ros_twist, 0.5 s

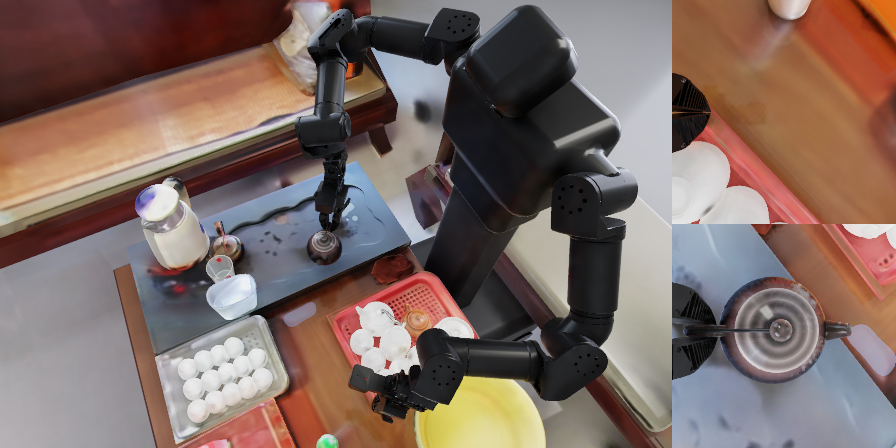R 361 -181 123, 15 20 -97, 80 -60 0, 10. L 445 312 45, 20 -16 -97, -66 -75 -1, 0. Camera 636 484 1223, -22 -50 -83, -91 41 0

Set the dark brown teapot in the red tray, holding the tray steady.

right_twist: {linear: {x: -0.088, y: 0.151, z: 0.000}, angular: {x: -0.01, y: -0.01, z: 1.29}}
right_gripper: {position: 0.000}
left_twist: {linear: {x: 0.000, y: 0.000, z: 0.000}, angular: {x: 0.00, y: 0.00, z: 0.00}}
left_gripper: {position: 0.000}
